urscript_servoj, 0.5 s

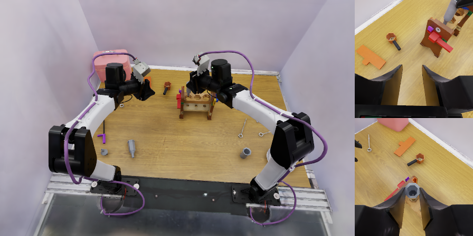R joints 32 98 78 -1 -13 -5, 421 1 226, 64 68 -35, 72 -69 -1, 28. L joints -4 80 58 -6 40 18, 389 182 205, 64 -68 -37, -73 -69 0, 38. Camera -171 36 843, 54 2 -84, 6 -100 2
servoj([0.5559, 1.7114, 1.3627, -0.0197, -0.2349, -0.0959]) # right
rq_move(174) # right
servoj([-0.0677, 1.4042, 1.0148, -0.0969, 0.6896, 0.3217]) # left
rq_move(144) # left

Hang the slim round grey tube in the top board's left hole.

servoj([0.5543, 1.7356, 1.2786, 0.0755, -0.2337, -0.1035]) # right
rq_move(255) # right
servoj([-0.0707, 1.4030, 1.0129, -0.0999, 0.6884, 0.3248]) # left
rq_move(145) # left
